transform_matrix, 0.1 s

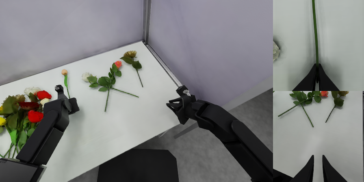R 433 -116 131, 53 56 -64, 72 -69 0, 16. L 445 358 18, 35 18 -92, 41 -91 -2, 4. Base. Camera 220 26 606, 50 1 -87, 3 -100 1
right matrix: 0.443 0.724 0.528 0.433 0.460 -0.689 0.560 -0.116 0.769 -0.005 -0.639 0.131; gripper: 0.016
left matrix: 0.845 0.407 0.348 0.445 0.367 -0.913 0.177 0.358 0.390 -0.022 -0.921 0.018; gripper: 0.004
base: 0.000 0.000 0.000

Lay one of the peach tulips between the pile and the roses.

right matrix: 0.441 0.725 0.529 0.433 0.459 -0.689 0.561 -0.116 0.771 -0.005 -0.637 0.131
left matrix: 0.843 0.409 0.348 0.447 0.372 -0.912 0.170 0.355 0.388 -0.014 -0.922 0.018; gripper: 0.000
